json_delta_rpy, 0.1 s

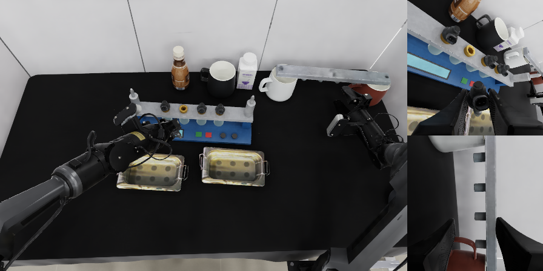R 486 -483 79, 98 17 -11, 12 -4 99, 51. L 365 34 147, 61 -52 -59, 4 -73 68, 27. Camera -1 -10 755, 49 -5 -87, -7 -100 2

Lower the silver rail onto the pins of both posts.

{"right": {"position": {"x": -0.2, "y": -0.3, "z": -0.5}, "grip": 0.52}, "left": {"position": {"x": 6.0, "y": -2.1, "z": 2.5}, "rotation": {"roll": 2.0, "pitch": -3.6, "yaw": -0.7}, "grip": 0.00}}
